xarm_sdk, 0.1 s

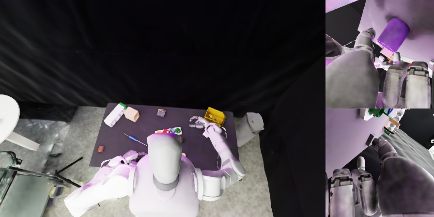R 505 -197 77, 2 82 -57, -96 18 22, 36, tips -46 -73 199, -45 -119 199, -25 -78 97, -4 -80 91, 14 -84 82. L 189 170 43, -15 -69 -71, 98 -21 0, 63, tips -50 67 196, -50 142 196, -22 83 95, -3 85 90, 15 90 78. Camera -93 -1 1357, 50 3 -87, 4 -100 -1
right.set_servo_cartesian([504.9, -197.3, 77.2, 159.0, 52.4, -117.6])
right.set_gripper_position(321)
right.move_thumb(-46.2, -72.6, 199.1)
right.move_index(-44.6, -118.6, 199.3)
right.move_middle(-25.4, -78.4, 96.9)
right.move_ring(-4.4, -80.0, 90.5)
right.move_little(14.1, -84.4, 81.8)
left.set_servo_cartesian([189.2, 170.3, 42.6, -179.6, 45.0, 78.4])
left.set_gripper_position(554)
left.move_thumb(-50.1, 66.9, 195.7)
left.move_index(-50.1, 142.4, 195.8)
left.move_middle(-22.2, 83.3, 95.4)
left.move_ring(-3.1, 84.9, 89.6)
left.move_little(15.3, 90.0, 78.1)

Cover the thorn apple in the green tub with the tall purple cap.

right.set_servo_cartesian([504.6, -197.1, 77.1, 158.9, 52.4, -117.6])
right.set_gripper_position(345)
right.move_thumb(-45.9, -73.4, 198.9)
right.move_index(-44.5, -118.3, 199.3)
right.move_ring(-4.4, -79.9, 90.6)
right.move_little(14.0, -84.6, 81.7)
left.set_servo_cartesian([189.4, 170.6, 38.6, -179.8, 45.0, 78.2])
left.set_gripper_position(586)
left.move_thumb(-49.9, 67.5, 195.6)
left.move_index(-49.8, 141.6, 195.8)
